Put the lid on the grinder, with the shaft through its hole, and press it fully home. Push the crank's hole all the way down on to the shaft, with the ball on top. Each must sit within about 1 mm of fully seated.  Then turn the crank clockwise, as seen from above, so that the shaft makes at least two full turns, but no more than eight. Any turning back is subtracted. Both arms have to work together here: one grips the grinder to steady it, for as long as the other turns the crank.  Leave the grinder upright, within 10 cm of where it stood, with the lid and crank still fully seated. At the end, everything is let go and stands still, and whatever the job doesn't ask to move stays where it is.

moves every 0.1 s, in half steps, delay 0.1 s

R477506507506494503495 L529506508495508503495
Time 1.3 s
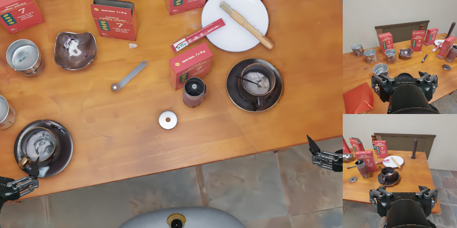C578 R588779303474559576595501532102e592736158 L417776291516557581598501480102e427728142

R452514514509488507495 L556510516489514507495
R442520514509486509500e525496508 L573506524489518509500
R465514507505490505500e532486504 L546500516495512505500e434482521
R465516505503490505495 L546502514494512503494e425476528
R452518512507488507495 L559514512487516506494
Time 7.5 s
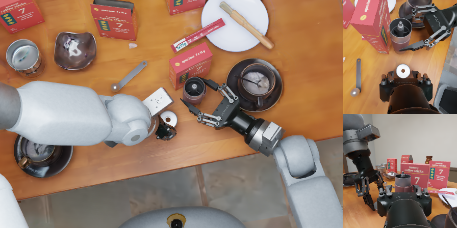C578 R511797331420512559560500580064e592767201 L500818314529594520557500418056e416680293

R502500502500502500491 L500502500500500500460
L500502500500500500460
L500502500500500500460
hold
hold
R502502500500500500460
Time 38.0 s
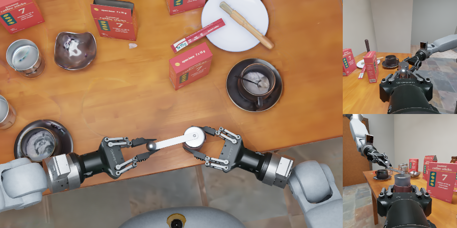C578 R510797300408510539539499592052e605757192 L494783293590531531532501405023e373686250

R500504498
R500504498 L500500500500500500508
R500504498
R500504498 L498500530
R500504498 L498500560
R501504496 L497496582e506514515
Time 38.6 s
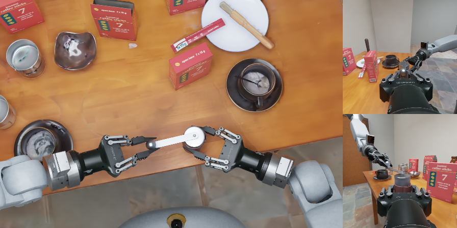C578 R510797300408510539539499592052e605757192 L494783296590531530532500405023e374686252

R501502496 L494498556e497520494
R501502496 L505502553
R501504496 L520504561
R501504496 L528500573
R501502496 L518502545e508522513
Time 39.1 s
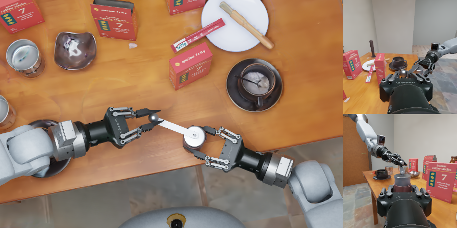C578 R510797301408510539539499592052e605757192 L498782311590530530532500405023e377689258

R499502496 L527504538e509530511
R499504496 L543504542
R501504496 L558500548
R501502496 L538502530
R499502496 L542502518e517522521
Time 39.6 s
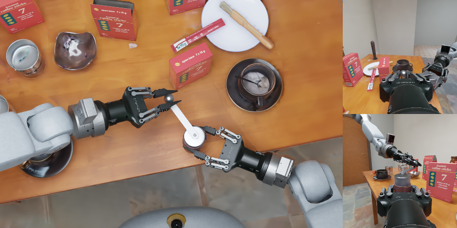C578 R510797301408510539539499592052e605757192 L508782322590531530532501405023e383694266

R499504496 L556504518e523530525
R501504496 L572500518
R501502496 L549500509
R499502496 L549502497
R501504496 L560504490
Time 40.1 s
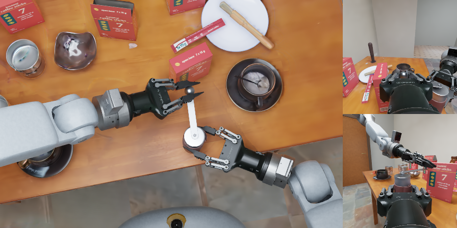C578 R510797300408510539539499592052e605757192 L520782326590530531532501405023e389698273

R501504496 L577500486e533534525
R501502496 L551502485e519528511
R501502496 L548500476
R501504496 L555502465
R501504496 L569500455
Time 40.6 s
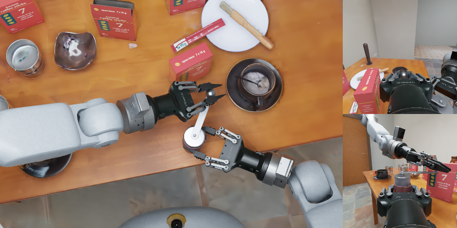C578 R510797300408510539539499592052e605757192 L534783324590531532533502406023e395704278

R500502498 L545502466
R500502498 L534500458e508528499
R500504498 L533500448e505532493
R500504498 L542498429
L529500448
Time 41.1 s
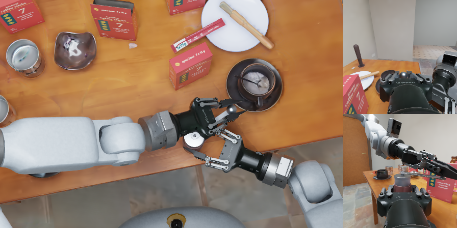C578 R510797300408510539539499592052e605757192 L545783313590531532533502406023e400709280

L513500447
L505500438
L508502416e487532476
L504504442e489528480
L489500450
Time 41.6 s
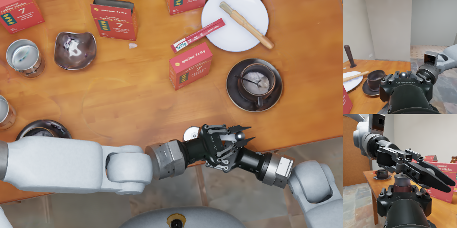C578 R510797300408510539539499592052e605757192 L548783298590531531532501405023e399714278

L477498444
L470502427
L481502451e478512471
L471502460e467506463
L455500458
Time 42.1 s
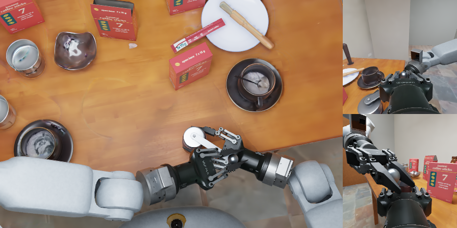C578 R510797300408510538539499592052e605757192 L543783286590531531532502405023e393716271

L442502452
L462502470
L456502480
L440500482
L428504480e444472422
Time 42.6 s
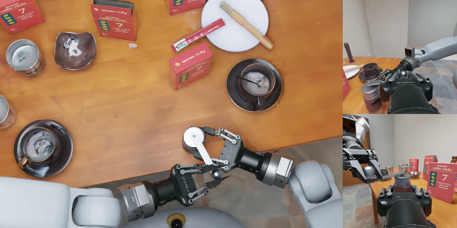C578 R510797300408510538539499592052e605757192 L533782278590530530531501405023e385713263

L453502491e464486442
L451502501
L438498508
L426502510
L450504511
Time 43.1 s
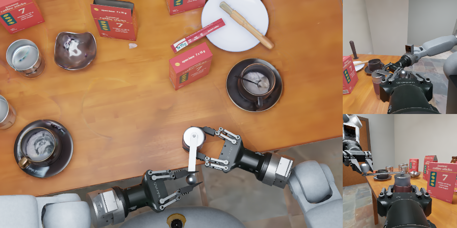C578 R510797300408510538539499592052e605757192 L516782275591530530531500405023e374705246

L453504522e482482457
L441502530e481478449
L434506539
L453506532
R502502498 L465504534
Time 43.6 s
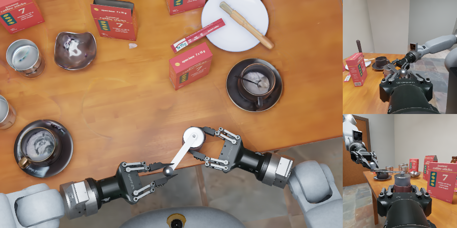C578 R510797300408510538539499592052e605757192 L503782280591530530531500405023e369699235

R502502498 L473502537
R502504498 L474502539
R502504498 L479502535
R502504498 L482500530
R502502498 L484500526
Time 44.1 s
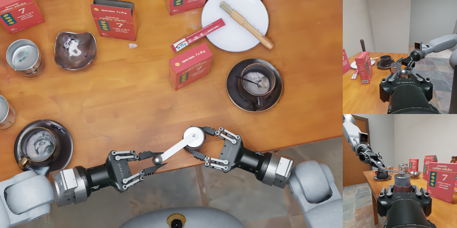C578 R510797300408510539539499592052e605757192 L498783285591531529531500405023e369697234

R502502498 L487500522
R502504498 L487500520
R502504498 L487500518
R502502498 L488502516
R502502498 L488502516
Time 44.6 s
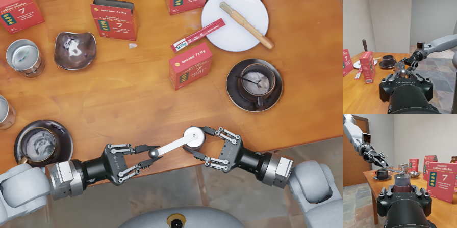C578 R510797300408510539539499592052e605757192 L496782289590531530531500405023e369696234

R502504498 L492502513
R502504498 L495502509
L495502505e499506492
L495502505
L497502504
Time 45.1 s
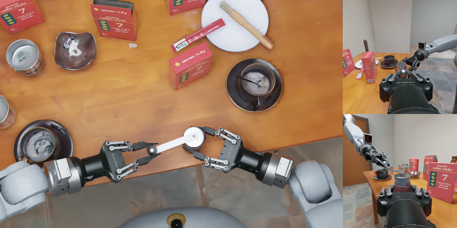C578 R510797300408510539539499592052e605757192 L495782291590530530531501405023e368697233

hold
hold
hold
hold
hold
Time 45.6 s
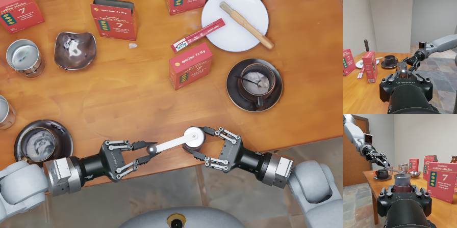C578 R510797300408510538539499592052e605757192 L495783291590531531532501405023e368697233

hold
hold
hold
L496500530
L494500560
L493498580
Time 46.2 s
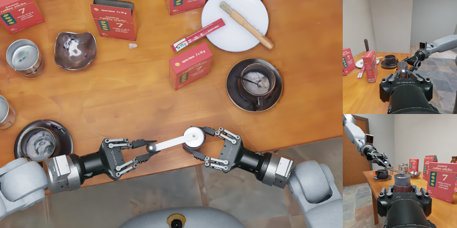C578 R510797300408510539539499592052e605757192 L494783294590531530532500405023e369697235

L494498560
L508498556
L524500564
L531496571e520528545
L521496549e515524526
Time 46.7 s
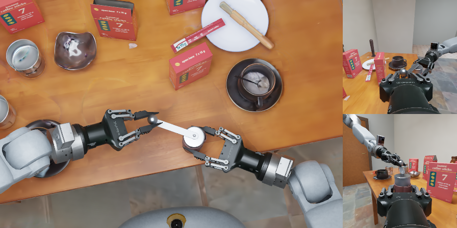C578 R510797300408510539539499592052e605757192 L496783309590531531532500405023e372700244

L533498541
L549500543
L560496547
L546496531
L552496519
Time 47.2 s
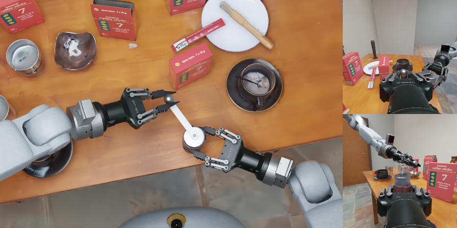C578 R510797300408510539539499592052e605757192 L507783321590531531532501405023e378706255

L564498517e528532530
L576496517e534538535
L555496508
L555496495
L566498489
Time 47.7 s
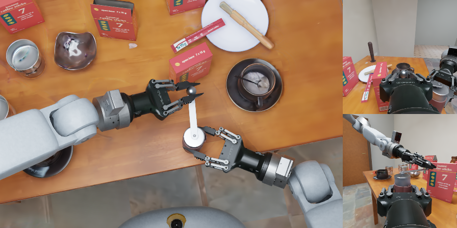C578 R510797300408510539539499592052e605757192 L521783326590531531532501405023e385712263

L581494485
L559496484e524530515
L552496475e520532505
L558496464
L571492451
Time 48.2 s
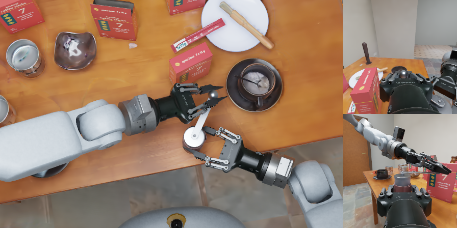C578 R510797300408510539539499592052e605757192 L533784324589532532533501406023e390718267

L552492459
L537494451
L533496438
L542496417e508534485
L531498436e506530485
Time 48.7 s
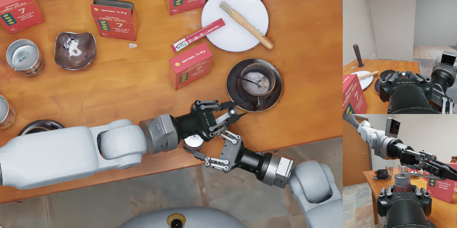C578 R510797300408510539539499592052e605757192 L545783314589531532533502406023e395722269

L514494439
L505492432
L502496413
L501496436
L486496442e479510465
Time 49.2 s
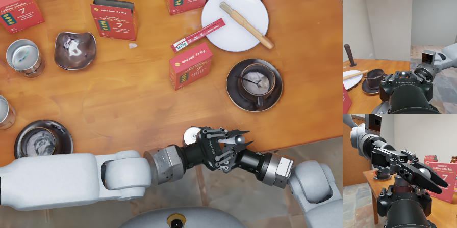C578 R510797300408510538539499592052e605757191 L547783296590531531533501405023e393727264

L472496438e466504451
L463498430
L474496452
L465496461
L451494461
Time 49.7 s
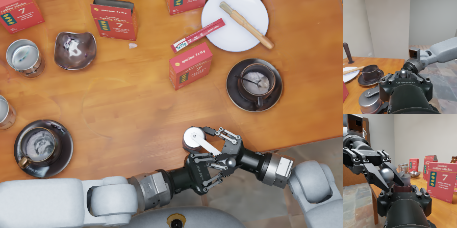C578 R510797300408510538539499592052e605757191 L540783283590531531532501405023e386726254

L439498459
L455496474e466478451
L452498485e469474449
L439496492
L428498494
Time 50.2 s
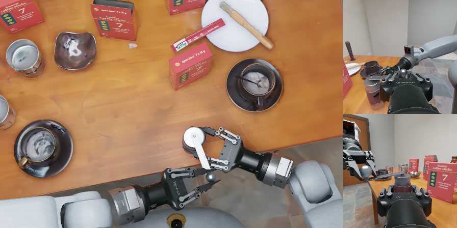C578 R510797300408510538539499592052e605757191 L526783275590531530531500405023e376718242

L447498501
L448498513
L438498522
L427500528
L446500527e487474464
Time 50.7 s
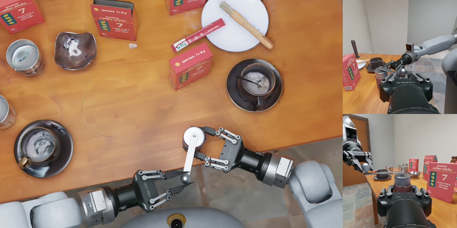C578 R510797300408510539539499592052e605757191 L513783275591531529531500405023e370708232

L452500538e491482475
L451498550
L441500563
L459498547
L473500553
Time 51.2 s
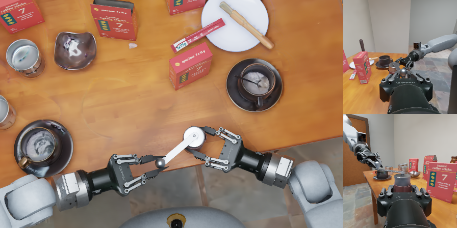C578 R510797300408510539539499592052e605757191 L498783284590531530531500405023e368702226

L479498564
L477498580
L484498556
L498498560
L509500570e512532528
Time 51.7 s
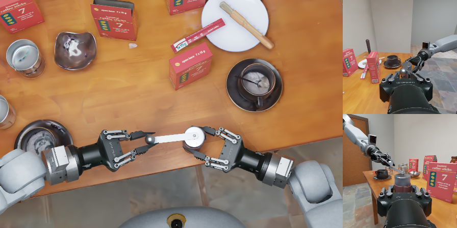C578 R510797300408510539539499592052e605757191 L494783298590531530532500405023e369703230

L515496579e516538532
L511498554
L524498548
L539498554
L550494559
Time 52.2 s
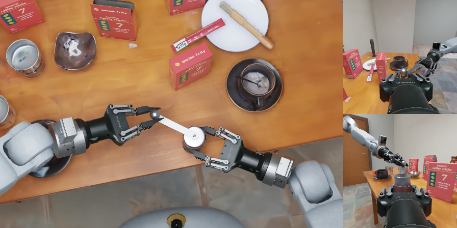C578 R510797300408510539539499592052e605757191 L497784311590531530532500405023e372710237

L537494539
L544496530
L560496531
L573492530e535544539
L552494519e525536524
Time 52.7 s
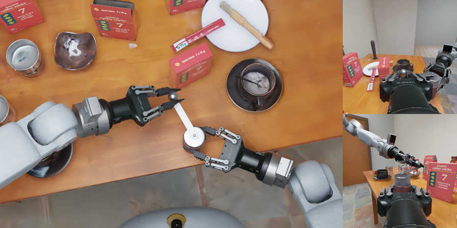C578 R510797300408510539539499592052e605757191 L509783322590531531532501405023e378716248

L555496508
L566498501
L577494498
L559496494
L548496486
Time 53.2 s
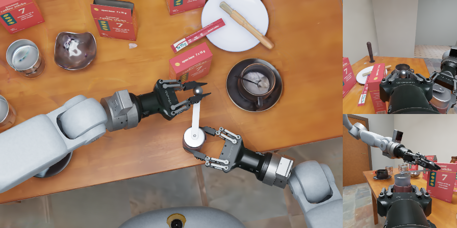C578 R510797300408510539539499592052e605757191 L524783326590531531533501405023e385725255

L541498483e518526502
L541496481e518526500
L535496483
L531494482
L527494483
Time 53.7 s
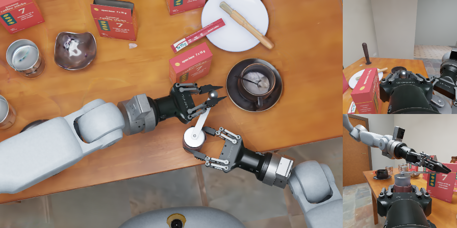C578 R510797300408510539539499592052e605757191 L534783323590531531533501405023e390730257

L522496487
L520496489
L518496488
L517494490
L519494491
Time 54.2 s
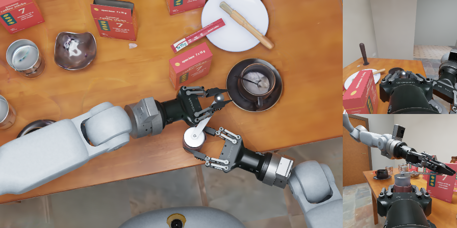C578 R510797300408510539539499592052e605757191 L537783322590531531532501405023e391731258

L515494492
L511494495
L506494497
L506494497
L506494497
L506494497
L505496497
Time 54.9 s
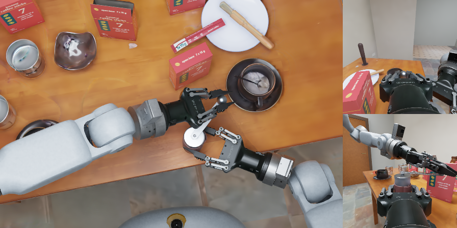C578 R510797300408510539539499592052e605757191 L539783321590531531532501405023e392732259

L502496498
hold
hold
L502498500500500500522
L502498500500500500522
L500500500500500500516
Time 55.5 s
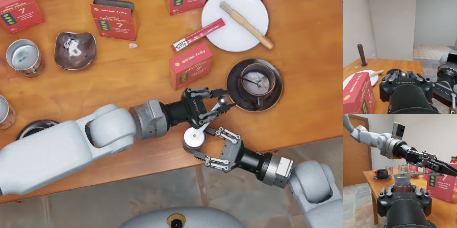C578 R510797300408510539539499592052e605757191 L540783320590531531532501405034e392732259

L498502502
L498502502
L498502502
L498502502
L490488499
L484474498
L471458488
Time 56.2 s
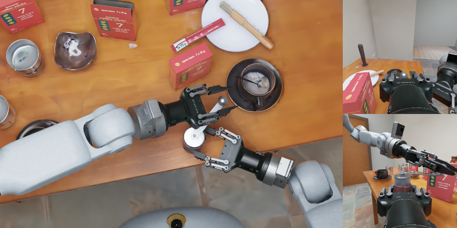C578 R510797300408510539539499592052e605757191 L538781320590531531532501405044e391731258

L460450480
L466462483
R500496498 L462470481500502498506
R500490498 L449474473500502500506
R500486498 L448478481e466478451
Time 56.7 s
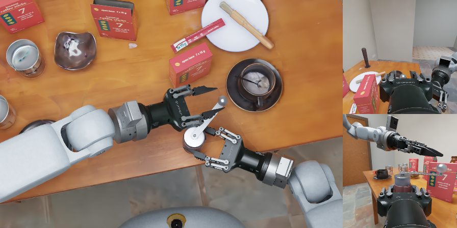C578 R510797300408511539539500592052e605757192 L528773317590531531532501405047e383723251

R500486514 L459476478500500498508e472482454
R498486528 L457482478498500498507
R499486536 L458484480498500500505
R500486530 L470486484
R500488530 L487492488
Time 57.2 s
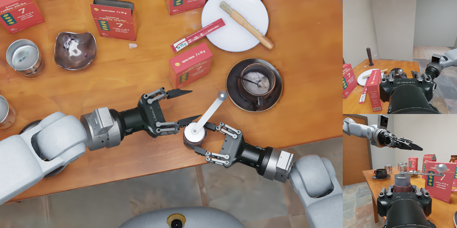C578 R511797303408512538538500592052e605758194 L516768313590531531533501406056e375717241

R498488530 L499496494
R498490528 L503498494
R499490522 L503498494
R499490520
R499490520
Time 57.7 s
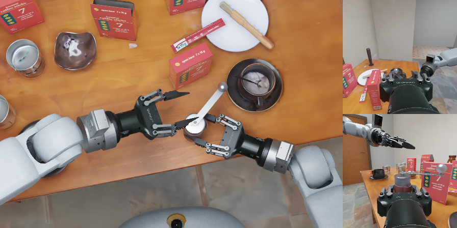C578 R511797308408512538538500592052e605760198 L515767312590531531532501405056e374715240

R498490516
R499496510
R497500506
R497502506
R499500504
